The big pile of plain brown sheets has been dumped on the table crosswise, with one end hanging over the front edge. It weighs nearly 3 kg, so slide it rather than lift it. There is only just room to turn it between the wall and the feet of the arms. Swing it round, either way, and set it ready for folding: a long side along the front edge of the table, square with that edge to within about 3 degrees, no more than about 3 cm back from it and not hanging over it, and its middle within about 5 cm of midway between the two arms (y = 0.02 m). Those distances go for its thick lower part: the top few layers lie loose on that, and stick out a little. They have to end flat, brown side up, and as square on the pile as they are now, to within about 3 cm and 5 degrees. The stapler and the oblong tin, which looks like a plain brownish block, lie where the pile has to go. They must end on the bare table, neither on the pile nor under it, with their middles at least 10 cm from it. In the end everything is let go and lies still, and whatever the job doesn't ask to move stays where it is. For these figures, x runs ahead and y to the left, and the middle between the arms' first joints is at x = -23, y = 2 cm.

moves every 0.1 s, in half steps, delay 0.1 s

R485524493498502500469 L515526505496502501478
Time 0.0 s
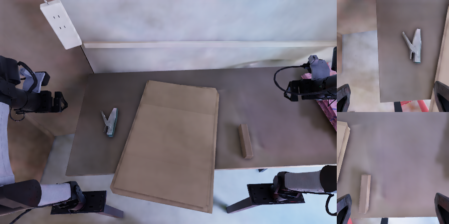C559 R615642352499588547600498504098 L395643343501590544600497503098

R470548485496502501469 L530552513492502500478
R465556480496504501484 L534562515489502502488
R461552479500506500500 L535560520493500503500
R463548482502508498500 L533556526495498503500
R461554481502510500500 L535566526495498503500
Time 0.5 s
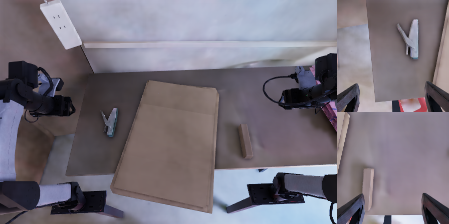C559 R608655348499591541600499505068 L402655344503593536600497499077

R461558483500512500500 L539570529493498503500
R463560484502512500500 L538574531493498505500
R463560484502514500500 L538576533491498504500
R463558484502514500500 L538576533491498504500
R462558486502514500500 L538576531491498504500
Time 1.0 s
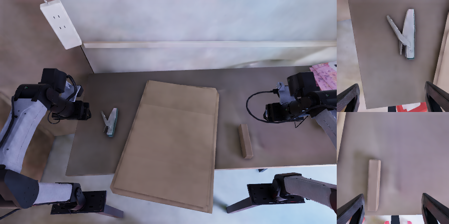C559 R599670343500593536600499503068 L411670348503596527600498496077

R462560488502514500500 L538576531493498503500
R466562487502514500500 L537578526491498502500
R468562487502514500500 L535580526491498504500
R468562489502514500500 L537580526491498504500
R473562492504514501500 L532580521493498503500
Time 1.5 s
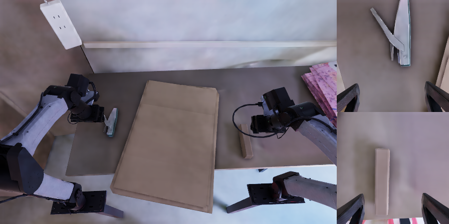C559 R591685338501595532600498500068 L419686352502598519600499494077

R478558497504512501500 L525576518495498503500
R485554501504512501500 L515566514
R489544504504510501500 L514554513497498503500
R493536505504508501500 L508544510
R497528505504506499500 L505538507
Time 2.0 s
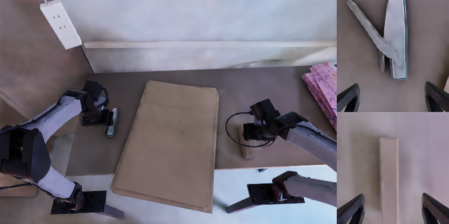C559 R587696337502595532600500496068 L423698354502599515600499494077

R499524506 L502534502
R500522502 L500530500
R502522500 L502528500
R502520498 L500528498
R502520498 L501528496
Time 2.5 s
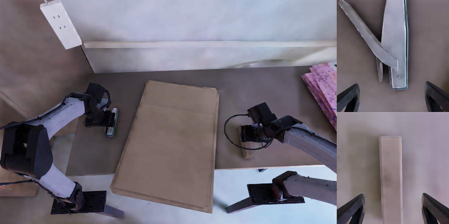C559 R587700337502594533600500495068 L423702355502599516600499495077

R502518498 L501528496
R502512498 L499522496
R502508498 L499516496
R502504498 L499512494
R505504497 L499510494
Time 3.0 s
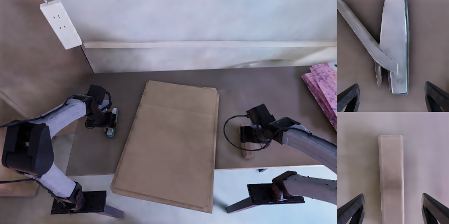C559 R586701338501594534600500495068 L423704355502599517600499495076

R505506495 L498510491
R505506495 L497510493
R505504495 L497506493
R503502497 L498504498
R503502497
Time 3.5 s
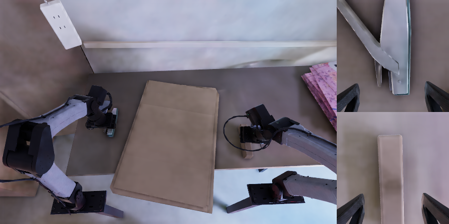C559 R587702338503594534600499494068 L423706355500599515600501495076

R503502497
R503502497
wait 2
R500520498 L500514500
R500538498500498500500 L500528502
R500548502 L500538502
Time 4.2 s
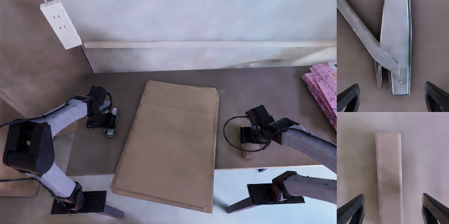C559 R587705336504595532600498494068 L423707354500599514600501495076

R496544509 L501540506
R492532519507498504500 L501532513
R490526520509498506500 L501526516507500497500
R491514521507498506500 L501514515507500497500
R492502519507498506500 L499506512507500497500
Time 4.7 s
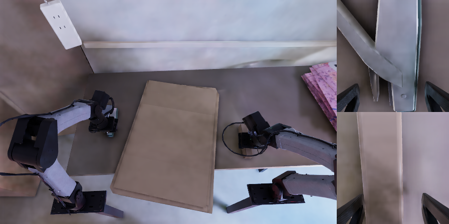C559 R588714335505595531600497494068 L423715354500599513600501495076

R490496516507498504460 L500500510507500497460
R491494512505496503460 L500498508504500499460
R494496509503498503460 L501498506502500498460
R496496507503498503468 L499496506502500498460
R496496507503498503468 L499498506502500498460
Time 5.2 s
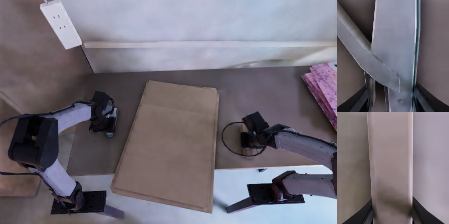C559 R587713336504595532600498494032 L423715354500599514600501495049

R494496507503498503468 L501498506502500498460
R501466506 L495468505
R507436506 L490438506
R507438508 L491438504
R500448510 L494442509
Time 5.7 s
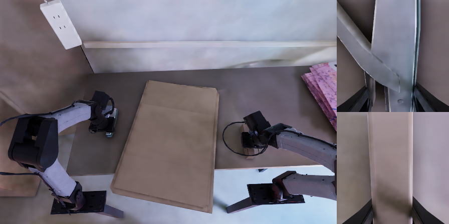C559 R588709337503594533600498495032 L422713353499599511600501495049

R497474503 L497454512509502498490
R500488498 L501460515509502498490
R498486502 L501462516511500498490
R497486505 L502462521511500496490
R496484507 L502464521511500496490
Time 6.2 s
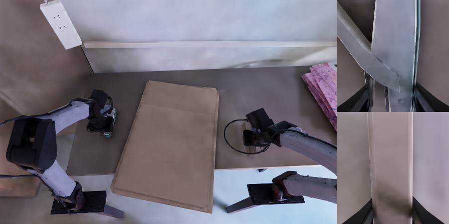C559 R589708336504595532600498496032 L422710353499599511600501495049

R496486509 L503476517509500498490
R496488507 L501490506
R499496504
R500500502 L500504498
L500504498
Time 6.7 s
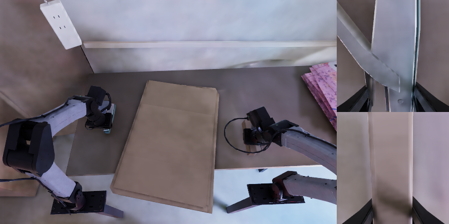C559 R588706337502594533600499495032 L422707355500599516600501495049

L500504498
L500504498
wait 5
R530496504 L480498498500504500490
R558492508500504500490 L460494497500506500490
R578488511500506500490 L446490496500508500490
R578490507 L438490495500510500490
R577494504498496500490 L439490491500516500490
R577496504498494500490 L439494489498518500490
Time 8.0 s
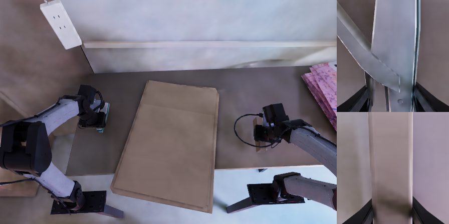C559 R604704340505594533599500486032 L411705356500599516600501493049

R554496504498492500490 L456498486498516500490
R554496507500490500490 L462500488498516500490
R557498510500492500490 L466502489498516498490
R573502514498496502490 L459504489498516498490
R557504512 L467504491498512498490
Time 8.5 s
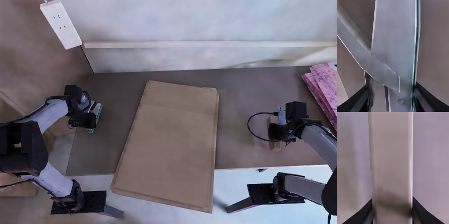C559 R619704340508594532598498481032 L401705355501599516599502487049

R553506518502492502490 L469510491498512498490
R551510519503492503490 L475516493499514496490
R555512520503494503490 L473522492499512496490
R549516519504494501490 L479530493497510495490
R535516518504492501490 L488534497497508495490
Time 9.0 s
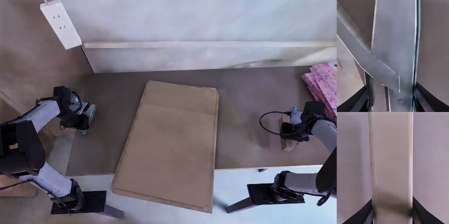C559 R632706342509595530598498479032 L393706354501599516598502482049

R525518518503492503490 L494536501499508496490
R521516517503492503490 L496536499499506496490
R511510515505494503490 L500528498499504496490
R505510513505494503490 L502526500499504494490
R502512511505494503490 L504526501499502494490
